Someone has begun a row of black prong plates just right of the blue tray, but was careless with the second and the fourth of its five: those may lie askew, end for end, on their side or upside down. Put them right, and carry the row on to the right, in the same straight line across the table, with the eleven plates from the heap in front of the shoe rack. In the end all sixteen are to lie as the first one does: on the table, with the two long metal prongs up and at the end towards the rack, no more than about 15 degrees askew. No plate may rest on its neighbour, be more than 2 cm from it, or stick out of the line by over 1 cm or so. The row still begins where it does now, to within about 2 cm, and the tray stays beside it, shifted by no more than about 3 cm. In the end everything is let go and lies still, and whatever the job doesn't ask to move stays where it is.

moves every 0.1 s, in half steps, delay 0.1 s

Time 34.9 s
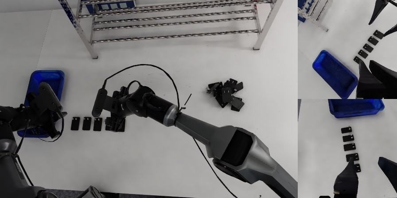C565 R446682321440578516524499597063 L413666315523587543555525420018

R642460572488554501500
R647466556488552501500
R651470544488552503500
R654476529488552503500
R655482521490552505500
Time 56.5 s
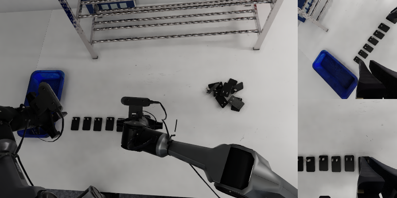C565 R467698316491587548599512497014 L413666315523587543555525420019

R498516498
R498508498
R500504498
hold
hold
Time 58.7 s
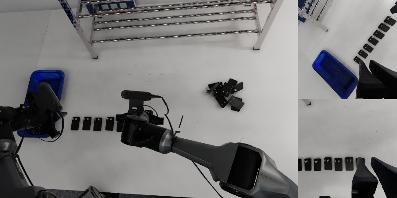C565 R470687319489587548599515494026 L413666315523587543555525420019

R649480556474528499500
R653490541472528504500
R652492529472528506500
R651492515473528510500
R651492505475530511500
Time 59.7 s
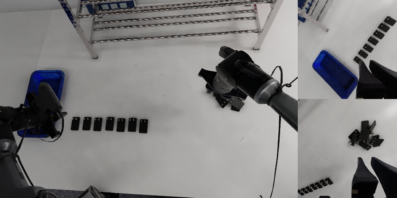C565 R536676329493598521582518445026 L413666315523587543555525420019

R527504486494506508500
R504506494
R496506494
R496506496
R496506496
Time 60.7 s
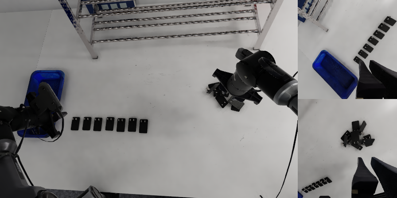C565 R539676328490598519579520442026 L413666315523587543555525420019

R498522532494476500500
R496542564486452503500
R495538554488458503500
R497524524490476501500
R498508502494492500500
hold
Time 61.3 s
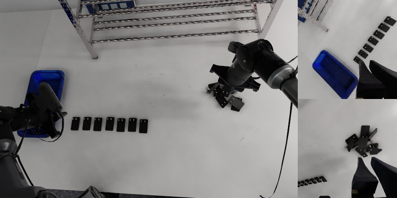C565 R538682335484598512589519459026 L413666315523587543555525420019

hold
hold
hold
hold
hold
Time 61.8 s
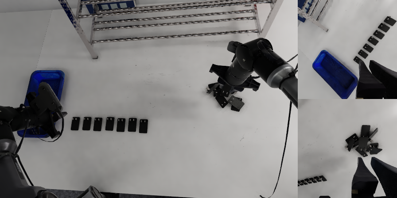C565 R538682335484598511589519459026 L413666315523587543555525420019

hold
hold
R510508503496498508500
R520516507493496518500
R512528505493492522500
R500540500495490520500
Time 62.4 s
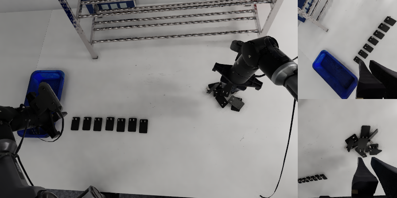C565 R540683336478597508588523459026 L413666315523587543555525420019

R488546501499492514500
R486548503500496506500
R488546503
R490546503
R492540502
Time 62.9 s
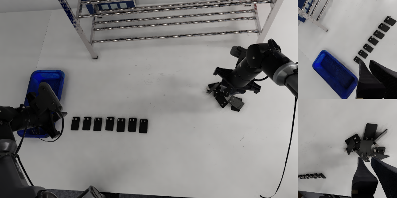C565 R539692337471596505588528462026 L413666315523587543555525420019

R494534502
R494522500
R496512500
R496506498
R496506498
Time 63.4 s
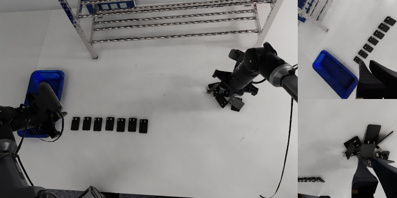C565 R539696337471596505588528462026 L413666315523587543555525420019

R496506498
R496506496
R496504496
R498502498
hold
hold
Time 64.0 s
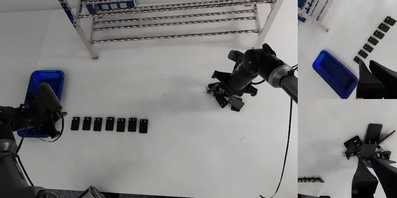C565 R539696337471596505588529462026 L413666315523587543555525420019

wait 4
R500500500500502500483
R500500500500502500483
R500500500500502500492
R500498500500502500493
R500498500500502500493
R500500500500502500493
hold
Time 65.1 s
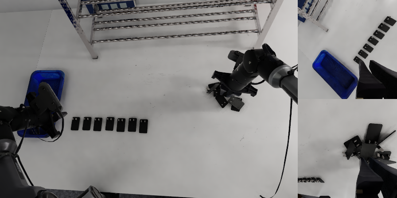C565 R539697337471596505588529461017 L413666315523587543555525420019

hold
hold
hold
R500480500
R498462502
R486442499508476496490
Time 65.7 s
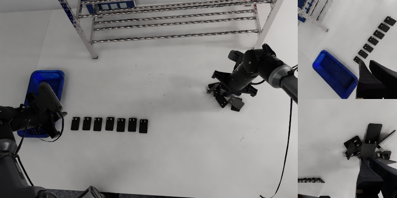C565 R538695337471595506587529461016 L413666315523587543555525420019

R474426497513452489490
R460438494521420483490
R454456493527402476490
R449476491529392474490
R448486493528390472490
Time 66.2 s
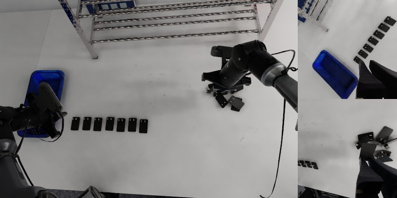C565 R530686335475597505597524504016 L413666315523587543555525420019

R446492493526388472490
R444498493524388471490
R443502491524388469490
R443504489522388469490
R441504489522390467490
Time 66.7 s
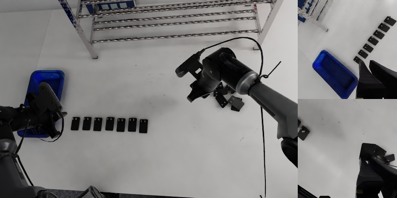C565 R516685331487599508566503575016 L413666315523587543555525420019

R439504487522390467490
R437504486522390465490
R437504484520390465490
R437504482520390463490
R437504480520390463490
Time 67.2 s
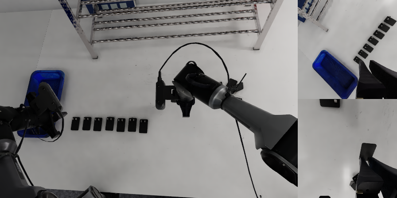C565 R503687326497599516493484598016 L413666315523587543555525420019

R437504476522392461490
R434504474522392461490
R432502472522392459490
R432502470522394457490
R432500466524394457490
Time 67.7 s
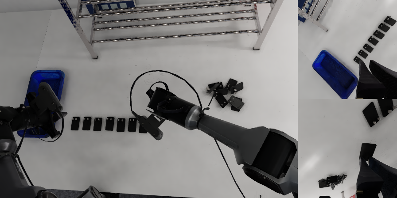C565 R490689319504595530422484561016 L413666315523587543555525420019

R432498464523394455490
R455496479516430469490
R480496495509464483490
R498496506506490492490
R507496514504498496490
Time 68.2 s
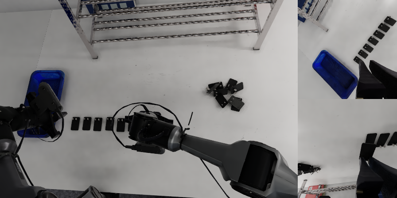C565 R479690312502591540401498511016 L413666315523587543555525420019

R507496512
R507496512
R505496510
R504498508
R504500504
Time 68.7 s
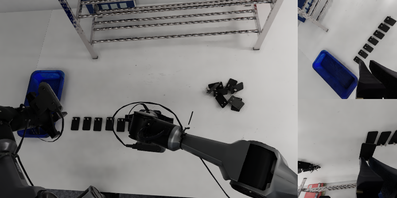C565 R480689314503591542400499510016 L413666315523587543555525420019

hold
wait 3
R506524506498498494490
R513548511497496488490
R513556509497496488490
R508554506498496492490
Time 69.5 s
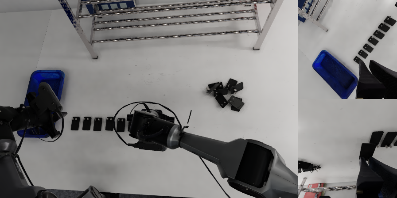C565 R482695315508591541401505509016 L413666315523587543555525420019

R502544498498496496504
R496534496498498500490
R496522498500498502494
R496512498500500502494
R498506498500500502494
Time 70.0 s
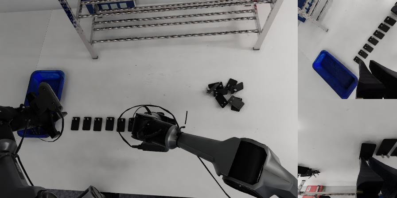C565 R483700315509591540401507507016 L413666315523587543555525420019

R498504498
R498504498
R498504498
R496502498
hold
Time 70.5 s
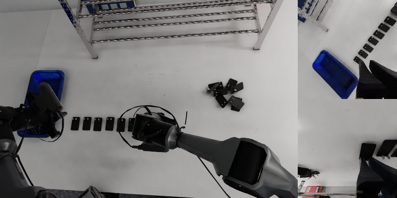C565 R482701315509591540401507508016 L413666315523587543555525420019

hold
hold
R500500500500500500514
R500500500500500500513
R500500498500500500508
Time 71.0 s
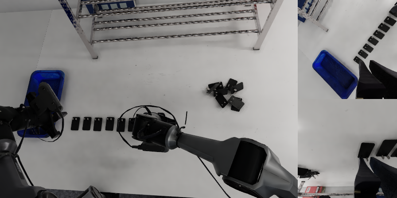C565 R482701315509591540400506508028 L413666315523587543555525420019

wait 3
R500484500500498502500
R498468502502500504500
R504440506504500506500
R511416509504502508500
R554418529499510510500
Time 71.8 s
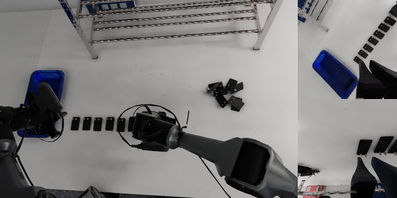C565 R482697315507591541400504508029 L413666315523587543555525420019

R595430551495520510500
R630456559488528509500
R641474556486530509500
R643484542487530513500
R642486534487530515500
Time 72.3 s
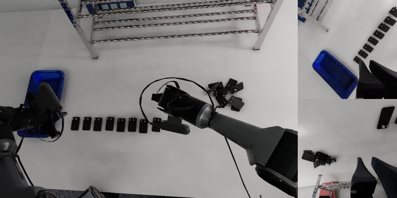C565 R504685325508593536403499524029 L413666315523587543555525420019

R643488520489532517500
R645490512491534517500
R644498498493536518500
R642504488493536520500
R623520481495534518500
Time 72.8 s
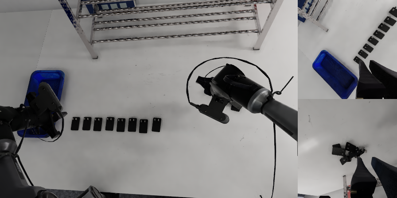C565 R539684328507596527414492551029 L413666315523587543555525420019

R605534476497530516500
R559524485501518512500
R524510493500508508500
hold
R496494500
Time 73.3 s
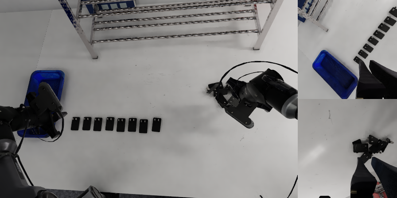C565 R552689325505597525422488562029 L413666315523587543555525420019

R496496500
R496496500
R498496500
hold
hold
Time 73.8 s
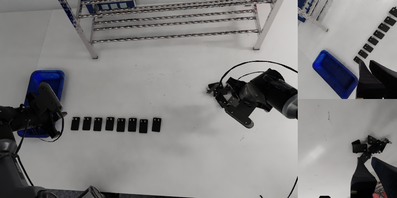C565 R552688325504597525422487562029 L413666315523587543555525420019

hold
hold
R498500500502498498532
R494500500502496498532
R496516500502498494518
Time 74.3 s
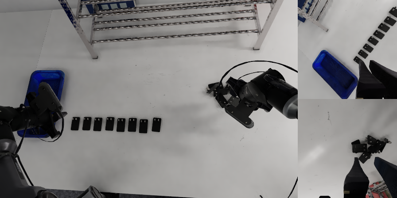C565 R552688325503597525422487562059 L413666315523587543555525420019

R500534498502500492500
R502552504500502492500
R505566512498502494500
R503560514
R501552512
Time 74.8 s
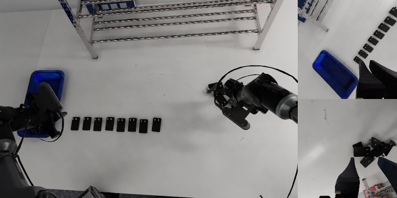C565 R551696326506596526422488562061 L413666315523587543555525420019

R502542508
R500536506
R502526502
R504518500
R504512498
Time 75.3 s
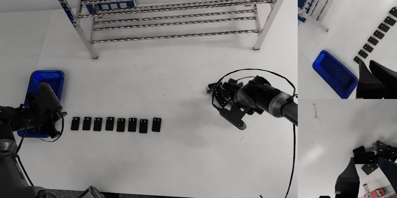C565 R551701328506596526422488562061 L413666315523587543555525420019

R504510498
R504510498
R504510496
R504508498
R502506498
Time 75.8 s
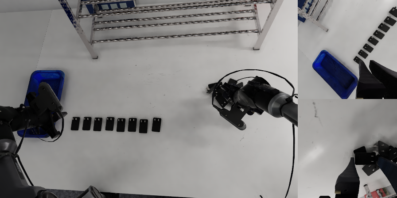C565 R551702327507596526422489562061 L413666315523587543555525420019

hold
hold
hold
hold
R498500500500498500483 L526494507504504494508
R500500500500498500483 L555486513509508487508
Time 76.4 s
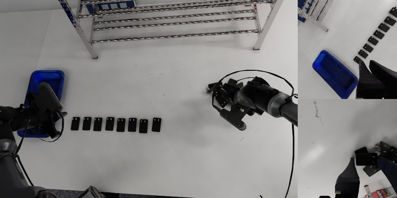C565 R552702327507596525422489562053 L413666315523587543555525420022

R500500500500498500492 L585478517515512479500
R500500500500500500495 L607468520521516475500
R500482500500500500495 L615462515522516473500
R498466502500500500495 L619460509522516473500
R485444491495514512505 L616456501520516471500
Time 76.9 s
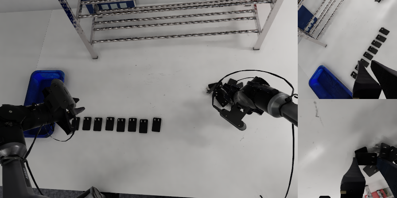C565 R552702327507596525422490562050 L433661318541577549551525418026

R469424480491530525500 L616454497520516469500
R442428461483554545500 L614452490518516467500
R421438448473572558500 L613452484518518467500
R405446443466582566500 L611448476516518465500
R397446444460584568500 L606446470516518465500
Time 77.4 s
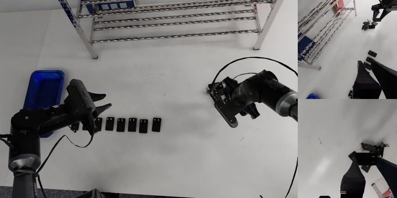C565 R541691320488598514453482586050 L457652316563559550546523414026

R393436446456584569500 L602444462514516463500
R391428448452582569500 L600442456514516461500
R391414452446578569500 L593440449512516459500
R391406456442574569500 L587438445510518459500
R395394458436570568500 L573442444508516461500
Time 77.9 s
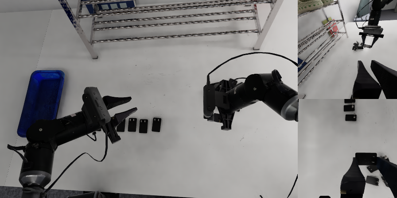C565 R519679310450586500514507599050 L477641307581537545541518411026

R398382462434566570500 L563448446506516466500
R404370465428560570500 L538464464505510478500
R410360467426554570500 L519478483503504488500
R422350470422548571500 L506488494
R430338474420542573500 L504494496
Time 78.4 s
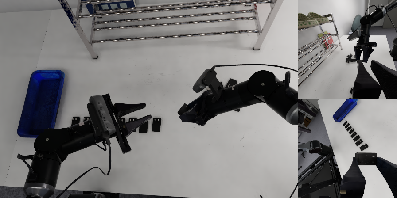C565 R500656305416554496538564567050 L485635301588524540538514409026

R445340477424534568500 L502494496
R457344480430526566500 L502494496
R475388485454514545500 L502494496
R487430489478504527500 L502496498
R495460490495500512500
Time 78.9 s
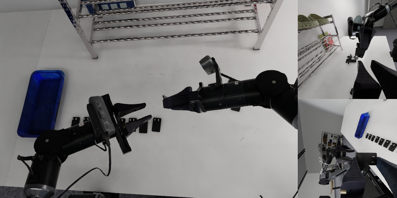C565 R492634304402522500521594526050 L485634300589522540538515409026

R498470492500498508500
R498472492502496508500
R498474492504496508500
R498476494504498506500
R500484496
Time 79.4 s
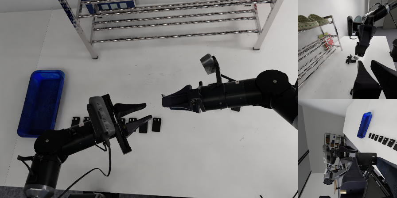C565 R492632304402519499518595526050 L485634300589522540538515409026

R500490498
hold
hold
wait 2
L510498507496502496509
L523494513491504490509
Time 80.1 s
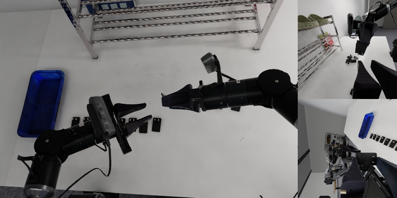C565 R492630303402518499517595527050 L485634300589522540538515408030

L533496518494504492505
L538500526496502494500
L538504528
L538506526
L531508524500498502500
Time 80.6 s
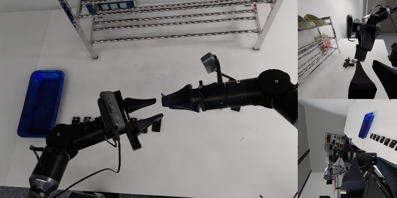C565 R492630303402518499517595527050 L493634302591519537536510407034

L523508523
L513504519
L507500514
L505498510
L502498508
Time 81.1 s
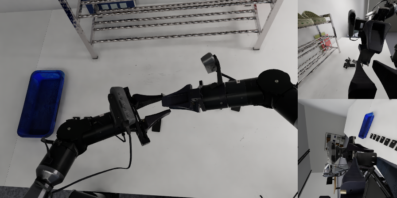C565 R492630303402518499517595527050 L496636305590521538537510407034

L502496506
L502498504
hold
hold
hold
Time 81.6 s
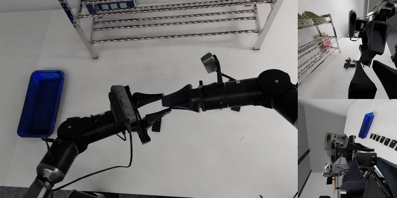C565 R492630303402518499517595527050 L496636306590521538537510407034

hold
L500500500500498500474
L500500500500498500474
L500500498500500500487
L500500498500500500495
L500500498500500500495
